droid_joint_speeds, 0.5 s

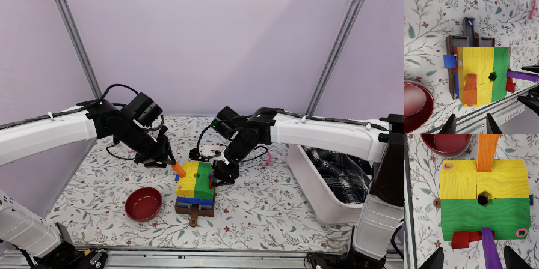R joints 55 105 90 -53 -13 -27, 213 -23 157, 5 43 -90, 99 -10 1, 67. L joints -44 85 76 -54 13 -46, 227 125 198, 18 -47 -87, -8 -88 46, 34. Camera -172 9 649, 77 2 -64, 2 -100 -1

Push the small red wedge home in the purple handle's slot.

[0.00, 0.02, -0.01, 0.02, 0.00, 0.00, 0.28, 0.00, 0.00, 0.00, 0.00, 0.00, 0.00, 0.64]
